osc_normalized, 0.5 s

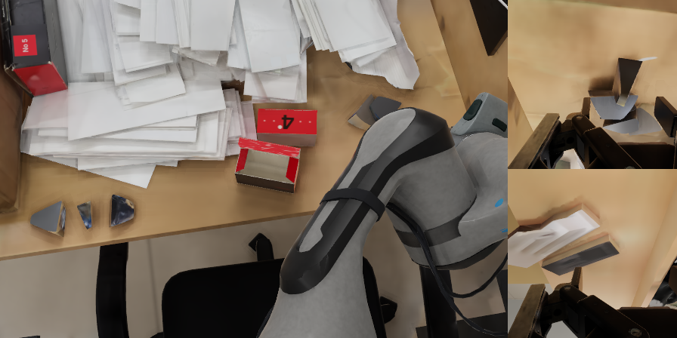R 353 -506 403, 51 -1 -86, -1 100 -2, 87. L 290 -259 35, 51 10 -86, -15 99 2, 67. Camera 6 -11 861, 32 0 -95, -13 -99 -5

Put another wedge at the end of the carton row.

[0.000, 0.000, 0.000, 0.000, 0.000, 0.000, -1.00, 0.034, 0.008, -0.049, -0.001, 0.002, -0.005, -0.51]
